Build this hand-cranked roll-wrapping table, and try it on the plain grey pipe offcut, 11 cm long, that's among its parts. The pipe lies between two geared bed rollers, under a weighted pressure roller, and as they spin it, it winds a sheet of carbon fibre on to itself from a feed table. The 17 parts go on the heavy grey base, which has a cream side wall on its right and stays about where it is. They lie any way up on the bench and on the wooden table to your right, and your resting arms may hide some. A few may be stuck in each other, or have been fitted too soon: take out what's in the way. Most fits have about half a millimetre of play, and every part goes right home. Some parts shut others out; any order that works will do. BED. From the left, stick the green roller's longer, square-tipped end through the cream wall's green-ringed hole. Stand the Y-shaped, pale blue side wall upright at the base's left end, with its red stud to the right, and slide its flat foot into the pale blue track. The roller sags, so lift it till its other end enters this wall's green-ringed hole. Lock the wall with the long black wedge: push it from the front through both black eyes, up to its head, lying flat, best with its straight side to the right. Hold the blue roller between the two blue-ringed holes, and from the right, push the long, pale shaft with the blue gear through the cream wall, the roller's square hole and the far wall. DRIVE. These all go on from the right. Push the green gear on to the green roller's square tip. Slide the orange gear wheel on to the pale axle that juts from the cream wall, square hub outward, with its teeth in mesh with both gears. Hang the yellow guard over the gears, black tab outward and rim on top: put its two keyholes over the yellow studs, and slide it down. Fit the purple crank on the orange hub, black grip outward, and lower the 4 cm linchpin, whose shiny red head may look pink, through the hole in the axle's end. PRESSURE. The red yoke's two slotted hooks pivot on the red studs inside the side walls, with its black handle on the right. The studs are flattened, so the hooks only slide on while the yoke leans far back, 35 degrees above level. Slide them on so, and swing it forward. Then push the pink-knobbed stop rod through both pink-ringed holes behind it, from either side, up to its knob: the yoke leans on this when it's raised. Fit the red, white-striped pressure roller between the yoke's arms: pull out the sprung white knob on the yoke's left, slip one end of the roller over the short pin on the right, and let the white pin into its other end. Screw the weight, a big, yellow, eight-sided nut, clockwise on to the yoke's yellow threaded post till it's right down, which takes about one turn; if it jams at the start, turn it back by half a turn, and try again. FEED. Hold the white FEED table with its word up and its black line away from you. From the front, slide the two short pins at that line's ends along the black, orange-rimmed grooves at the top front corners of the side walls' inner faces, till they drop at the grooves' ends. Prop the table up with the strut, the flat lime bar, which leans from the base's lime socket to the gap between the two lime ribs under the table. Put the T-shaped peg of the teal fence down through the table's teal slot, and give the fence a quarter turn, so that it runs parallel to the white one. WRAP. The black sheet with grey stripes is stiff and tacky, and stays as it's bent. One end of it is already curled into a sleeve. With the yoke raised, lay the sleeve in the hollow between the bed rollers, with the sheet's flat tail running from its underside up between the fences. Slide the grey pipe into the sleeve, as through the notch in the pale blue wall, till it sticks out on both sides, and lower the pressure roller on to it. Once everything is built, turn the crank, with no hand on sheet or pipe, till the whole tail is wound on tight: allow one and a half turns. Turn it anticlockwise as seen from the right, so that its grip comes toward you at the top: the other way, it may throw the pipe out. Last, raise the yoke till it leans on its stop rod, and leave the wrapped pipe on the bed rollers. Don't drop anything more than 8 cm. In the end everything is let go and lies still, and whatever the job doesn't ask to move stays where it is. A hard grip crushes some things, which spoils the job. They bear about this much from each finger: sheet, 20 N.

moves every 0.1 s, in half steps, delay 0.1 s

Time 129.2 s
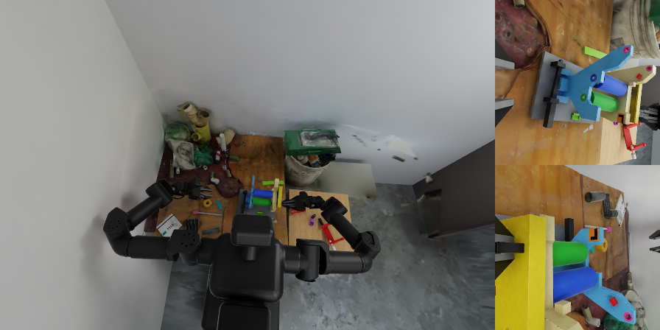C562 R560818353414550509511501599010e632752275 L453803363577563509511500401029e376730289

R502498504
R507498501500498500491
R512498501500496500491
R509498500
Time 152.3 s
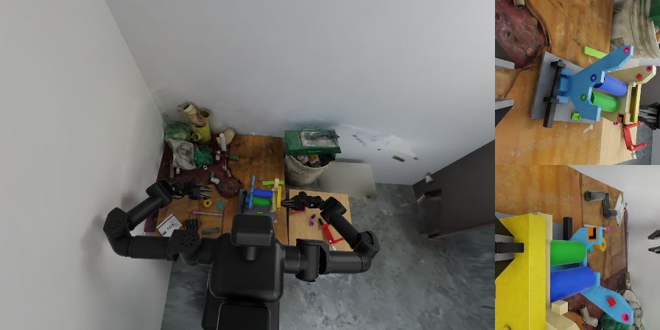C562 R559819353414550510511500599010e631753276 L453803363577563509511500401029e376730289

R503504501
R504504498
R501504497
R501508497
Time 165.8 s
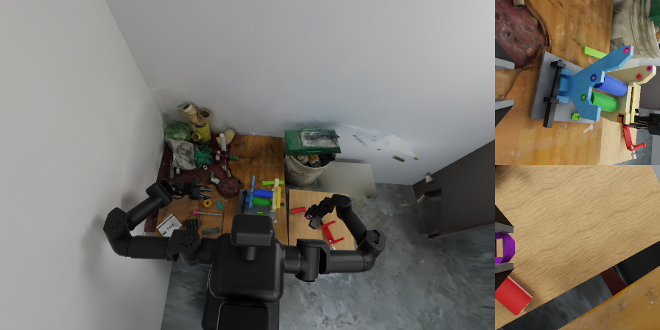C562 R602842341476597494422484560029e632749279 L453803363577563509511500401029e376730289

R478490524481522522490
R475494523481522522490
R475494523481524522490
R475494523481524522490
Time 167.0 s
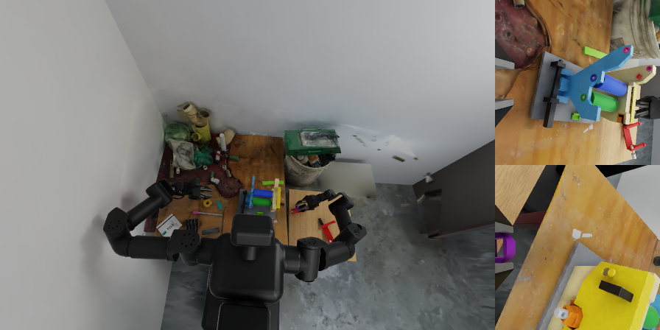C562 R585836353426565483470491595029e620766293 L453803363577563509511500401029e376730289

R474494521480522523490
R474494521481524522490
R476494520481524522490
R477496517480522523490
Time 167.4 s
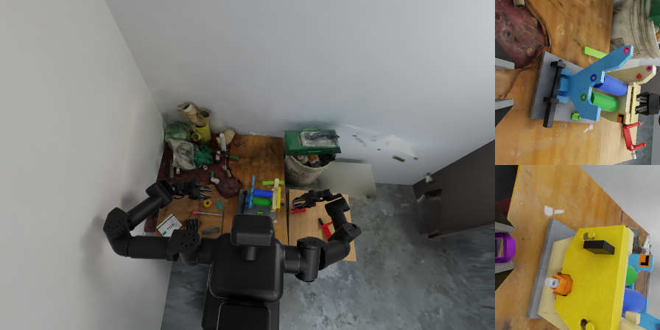C562 R579835358414549488487501599029e616770294 L453803363577563509511500401029e376730289

R475494518480522523490
R487498510488514512490
R489498510490512511490
R484494514489514514490
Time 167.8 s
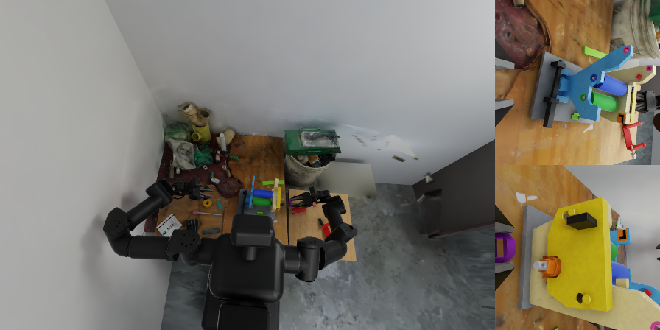C562 R575834361408538494498512599029e613772294 L453803363577563509511500401029e376730289

R483498510488514512490
R492498506493508508490
R495498504494506507490
R494496507493508508490
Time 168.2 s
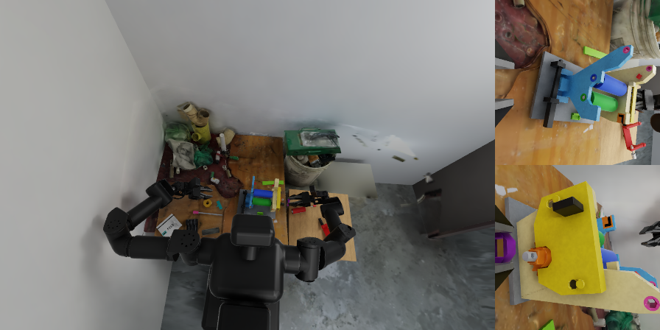C562 R573833363405531498503518598029e612774294 L453803363577563509511500401029e376730289

R493498508493510508490
R491498509493510510490
R490498507493508510490
R495498504494506505490
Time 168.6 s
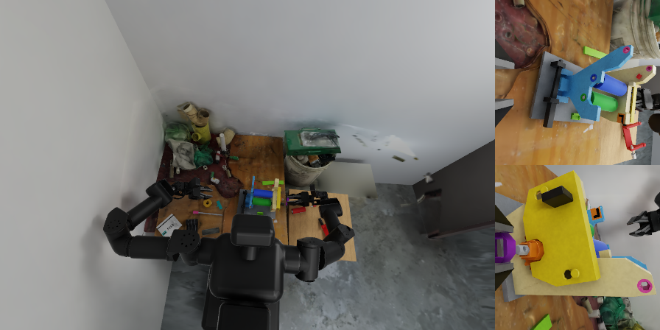C562 R570833365403524502508524597029e612775294 L453803363577563509511500401029e376730289

hold
hold
R504500500
hold
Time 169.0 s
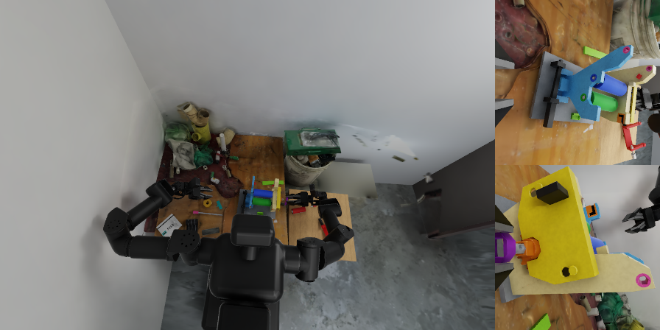C562 R570833365403524503509525596029e612775293 L453803363577563509511500401029e376730289

hold
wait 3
R489500501503502501490
R481500502
R476502500503500501490
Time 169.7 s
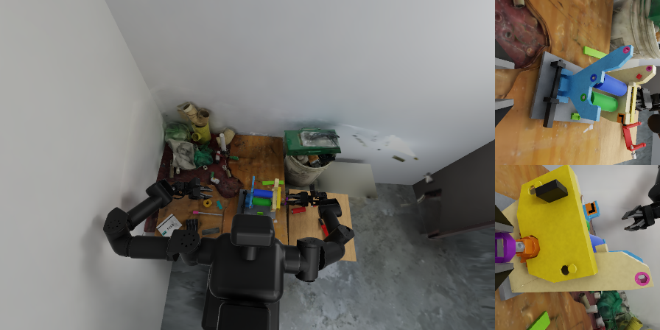C562 R569832365403523505511524596029e612775292 L453803363577563509511500401030e376730289

R476502500504500500490
R473504499
R475502498
R479502499500500500490
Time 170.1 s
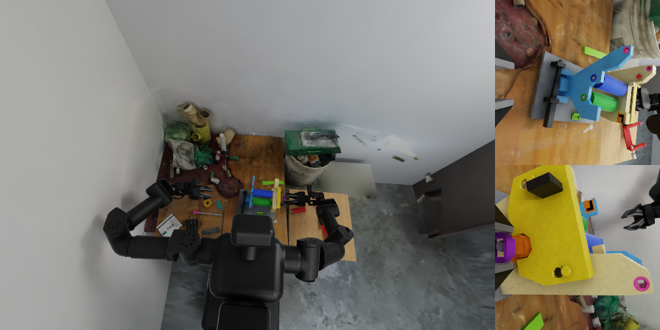C562 R564832366403523506511522597029e612775292 L453803363577563509511500401030e376730289

R488502497
R494504496
R492504497
R492504497
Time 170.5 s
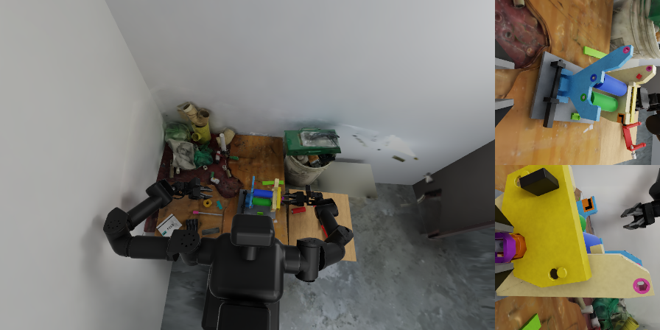C562 R563833366403523507512522597029e612776291 L453803363577563509511500401030e376730289

R488502499
R487502500
R487500500
R485500500
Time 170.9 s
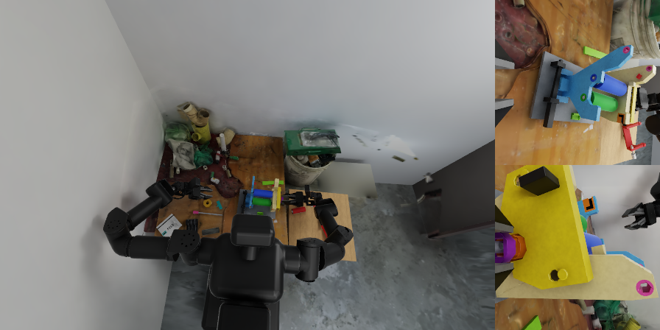C562 R562833366403524506511522597029e612776291 L453803363577563509511500401030e376730289

R487500500
R487500500
R491500500
R494500501
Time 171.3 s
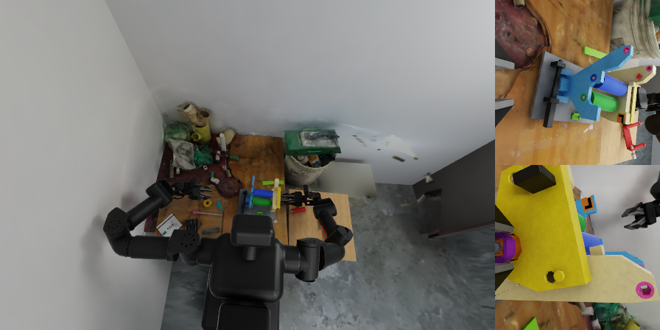C562 R560833366403523506512522597029e612776291 L453803363577563509511500401030e376730289

R496500500
R496500500
R496500500
R496500500
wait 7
R500500500500500500514
R503500501500500500513
R504500500502500499510
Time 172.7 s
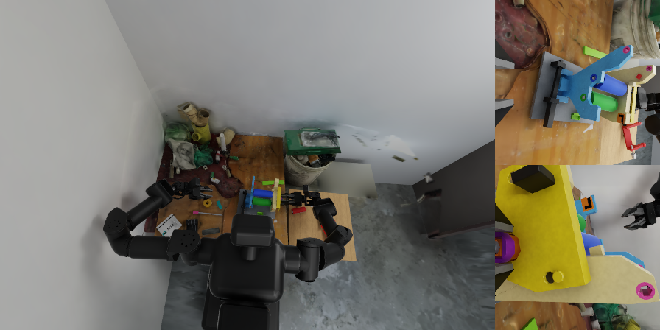C562 R559833366403523506511522597039e611776291 L453803363577563509511500401030e376730289

R507500501
R537494498
R566488496499502498500
R557490500
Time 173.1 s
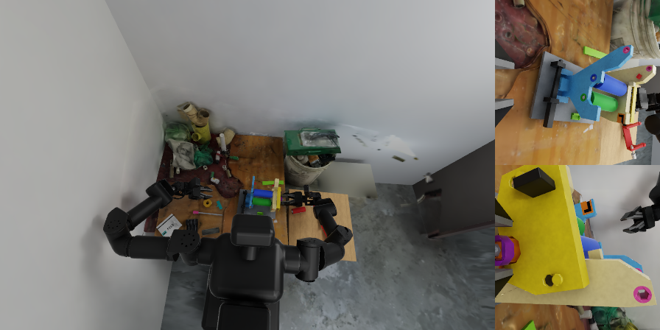C562 R565832365403523505510522597041e613775290 L453803363577563509511500401030e376730289

R538498502490514493500
R534500502481524491500
R531504496477526489500
R520506495477526489500
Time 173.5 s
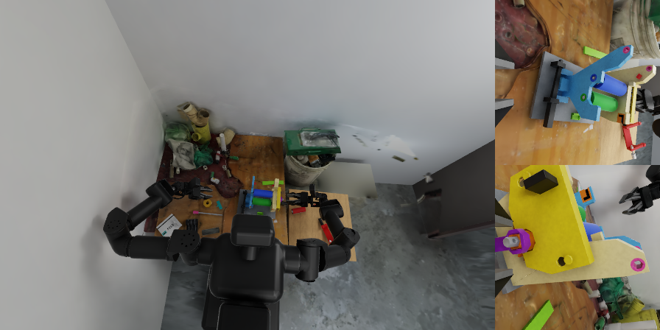C562 R571832367406529517526531591041e619770286 L453803363577563509511500401030e376730289

R513508494477526489500
R517508494476526487500
R515506495474526488495
R516504497477526489495
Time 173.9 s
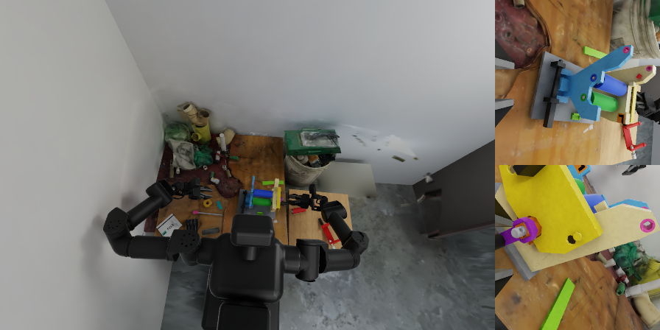C562 R573833367414541529547544577040e625763280 L453803363577563509511500401030e376730289

R516506497477526489500
R516506497475526489500
R517504499474526492500
R517506499475526494500
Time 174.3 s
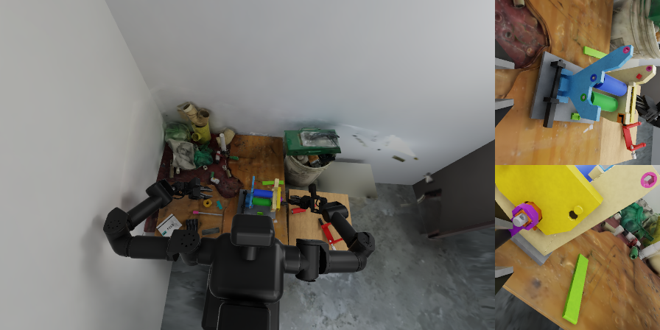C562 R575835367423552537563553557037e629757277 L453803363577563509511500401030e376730289

R520508500474526497500
R520506500475526498500
R522506501474526501500
R522506501474526501500e498504496
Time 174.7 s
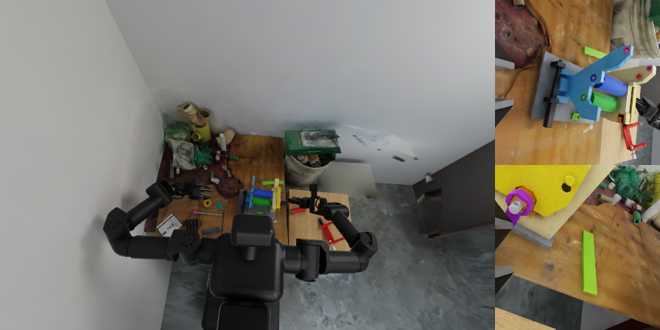C562 R577837367430560540572562533037e630756277 L453803363577563509511500401030e376730289

R524508504475526503500e497510497
R521506503476526509500
R524510500474526510500
R525510502474526510500
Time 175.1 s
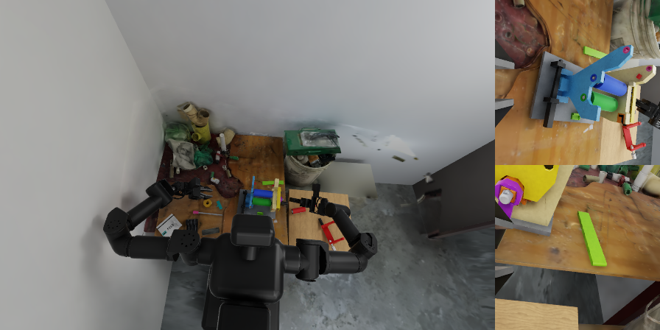C562 R580839367435564540572569506037e629757277 L453803363577563509511500401030e376730289

R522508505474526510500
R525506506476526509500
R525506506476526509500
R526508503476526509500
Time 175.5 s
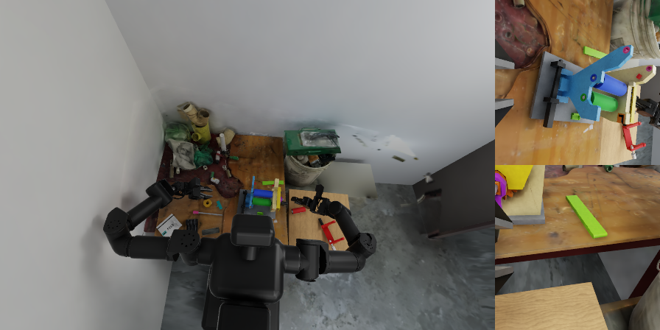C562 R583841367437567539565573479037e628759278 L453803363577563509511500401030e376730289

R528508503475524507500
R532510503472526506500
R539508504472526502500
R541512499472524497500
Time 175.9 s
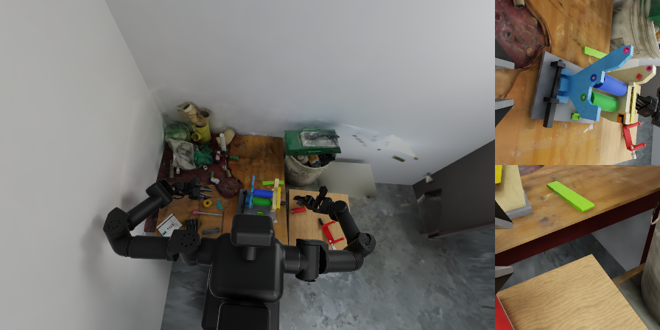C562 R588842367440572536555569453037e627760279 L453803363577563509511500401030e376730289

R546512499471524496500
R550512499471524494500
R555512501472522491500
R559512499473520488500
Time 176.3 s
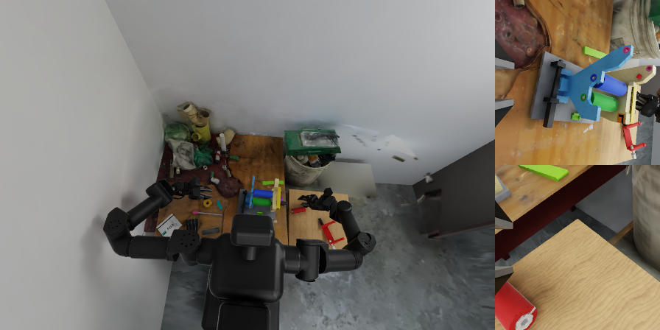C562 R597845366449581528548554431037e627760281 L453803363577563509511500401030e376730289

R561510498471520485500
R563510497471520485500
R559508499471518485500e491510518
R563510497471518485500e486514522
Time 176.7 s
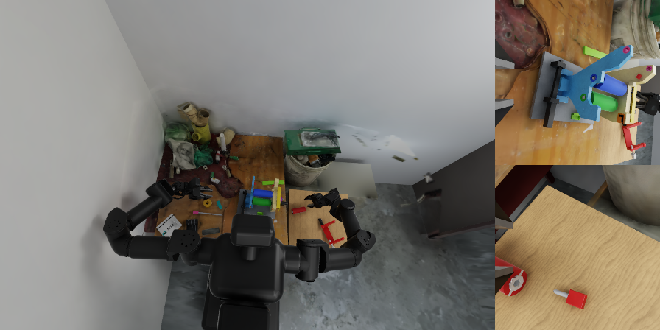C562 R609848365462591514543531415037e626761284 L453803363577563509511500401030e376730289

R554506503476518487500
R550504503481516487500
R538502502484512490500
R525502502491508495500
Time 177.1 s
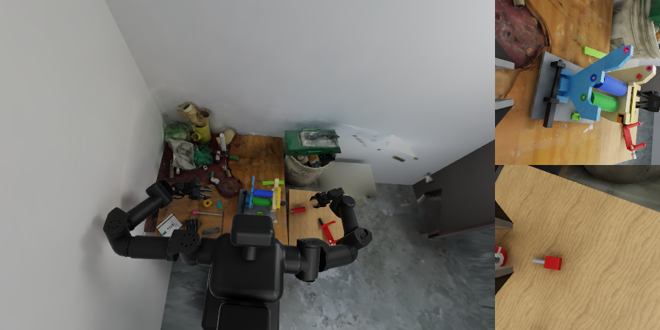C562 R618850365471596503536513408037e623763289 L453803363577563509511500401030e376730289

R522502501492508497500
R525502497489508494500
R524500500491506495500
R520500500494504496500
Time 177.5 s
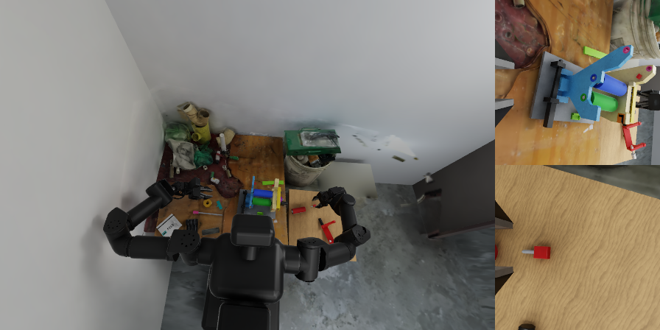C562 R621850365473596498532507406037e622763292 L453803363577563509511500401030e376730289

R521502497493506494500
R519502498493506494500
R519502498494504496500
R517500499494504496500
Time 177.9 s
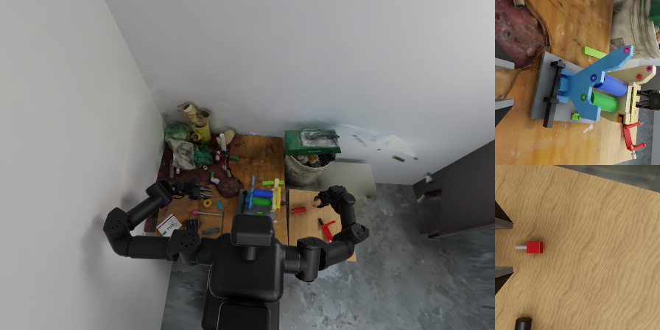C562 R624851364476597494530501404037e621763294 L453803363577563509511500401030e376730289

R513500499
R509500500
R508500498
R508498498
